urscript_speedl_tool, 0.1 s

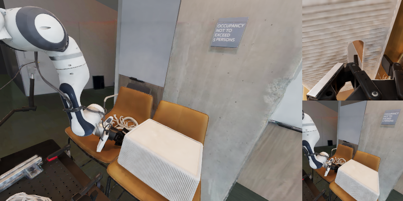R -42 494 580, 94 35 0, -35 93 12, 48. Camera 541, 5 33 94, 99 -14 0

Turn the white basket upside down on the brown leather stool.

speedl(in_tool([-0.028, 0.019, -0.122, -0.03, -0.01, -0.01]), a=5)
rq_move(116)
